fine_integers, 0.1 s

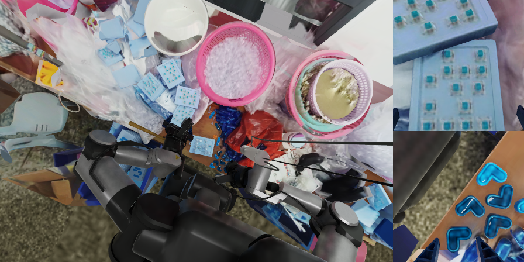R 161 -15 55, -16 21 -96, 79 62 1, 33. L 291 308 79, 72 19 -67, -4 -95 -32, 101. Camera 228 191 993, 6 3 -100, 43 -90 0
16138,-1466,5535,-12644,-26101,-1789,3268,29148,30838,7933,-26268,2414,-11067,10077

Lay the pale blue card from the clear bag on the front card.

16300,-2377,6307,-13381,-25361,-2292,3325,29799,31097,7516,-26246,2398,-11082,10100
